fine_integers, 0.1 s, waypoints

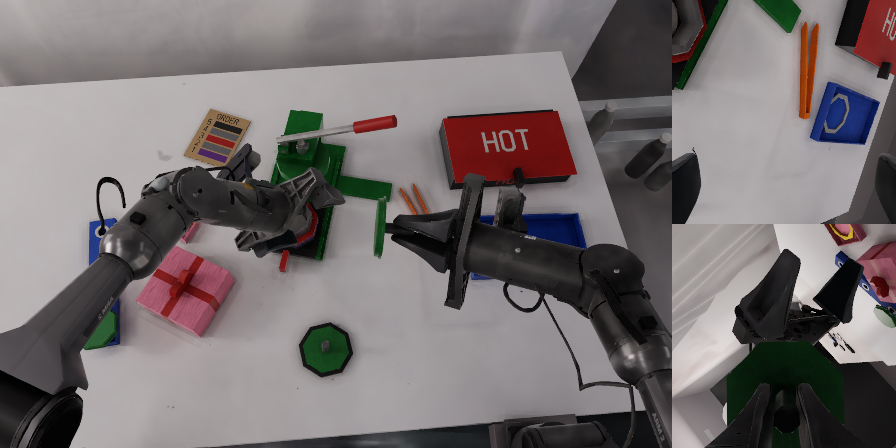R 249 -99 290, 44 87 -24, -63 11 -76, 12. L 323 13 192, 21 -62 -75, 26 -71 66, 92. Camera -3 0 860, 42 -3 -91, -7 -100 0
24930,-9908,29033,-15290,9700,1414,1176,32284,1325,19166,23923,4225,1352,9152

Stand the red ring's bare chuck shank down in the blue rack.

24948,-9851,29096,-15424,9690,1312,0,30161,71,22609,22150,5171,36,9243
